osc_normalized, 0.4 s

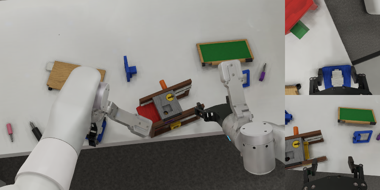R 533 -131 136, 66 7 -75, 12 -99 1, 69. L 541 168 15, 0 0 -100, -93 37 0, 61. Camera 193 89 1060, 38 -5 -92, -12 -99 0

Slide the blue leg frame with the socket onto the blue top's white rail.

[0.000, 0.000, 0.000, 0.000, 0.000, 0.000, -0.95, -0.025, -0.041, 0.053, -0.003, -0.009, -0.380, 0.43]
